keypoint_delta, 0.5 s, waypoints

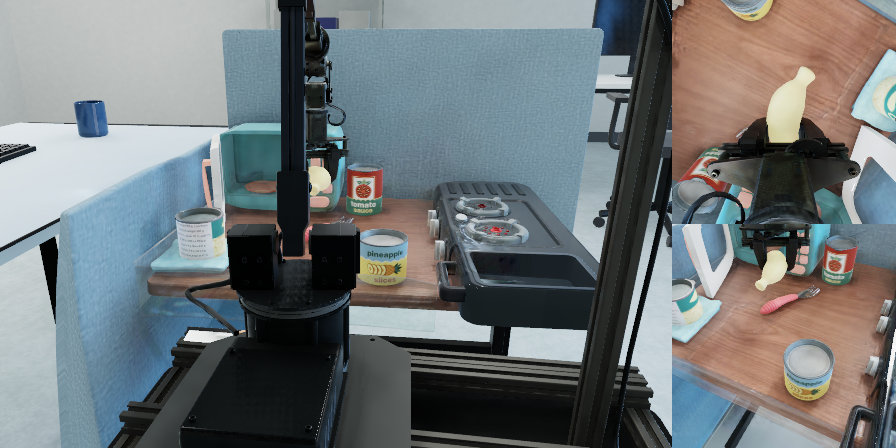R -30 198 775, -1 100 -1, -95 -2 -32, 31. Camera 302, 0 34 94, 100 0 0

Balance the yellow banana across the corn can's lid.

R379476436471499487527500519
